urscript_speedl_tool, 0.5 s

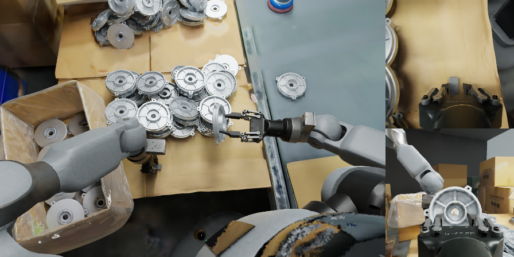R 92 741 324, -99 0 10, 10 0 99, 49. L -132 971 250, 15 99 -2, -6 -1 -100, 30. Camera 983, 0 92 38, 100 0 0

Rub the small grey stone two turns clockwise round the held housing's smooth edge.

speedl(in_tool([0.000, 0.000, 0.000, 0.00, 0.00, 0.00]), a=5) # right
rq_move(243) # right
speedl(in_tool([0.003, -0.001, -0.011, 0.00, 0.01, 0.00]), a=5) # left
rq_move(255) # left
